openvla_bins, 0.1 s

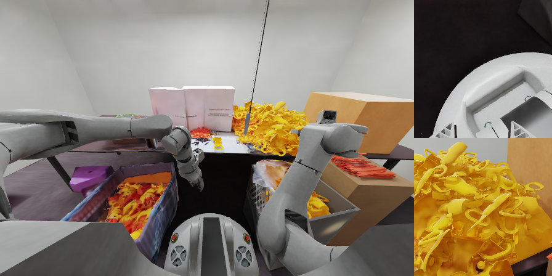R 517 -23 616, 45 -8 89, 88 22 -43, 119. L -51 253 622, 15 74 65, 84 25 -47, 44. Base. Camera 573, 0 -89 -46

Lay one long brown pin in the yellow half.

128 128 128 128 128 128 252 128 128 128 128 128 128 93 132 128 128
